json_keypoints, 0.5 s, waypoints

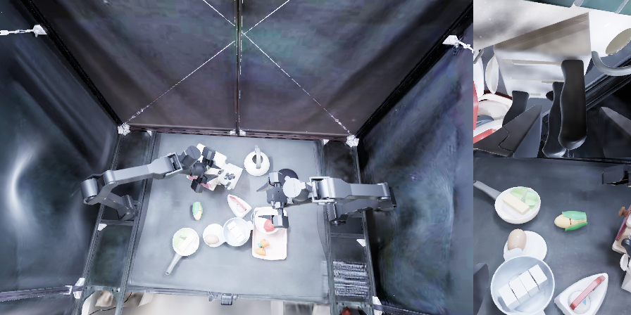R -15 -110 319, -3 78 -62, 100 5 2, 85. L 151 58 169, 13 -76 -64, 79 -31 53, 31. Camera -235 -26 1245, 39 0 -92, 2 -100 0
{"right": {"points": [-11.8, -203.9, 393.8, -68.0, -112.6, 318.5, 37.0, -107.2, 320.1]}, "left": {"points": [135.3, 149.0, 245.8, 171.0, 50.1, 182.6, 130.6, 66.2, 155.4]}}

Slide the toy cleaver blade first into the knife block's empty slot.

{"right": {"points": [-11.9, -204.0, 393.9, -68.2, -112.7, 318.7, 36.8, -107.2, 320.3]}, "left": {"points": [111.7, 192.4, 304.6, 147.8, 93.6, 241.6, 107.8, 109.3, 214.5]}}
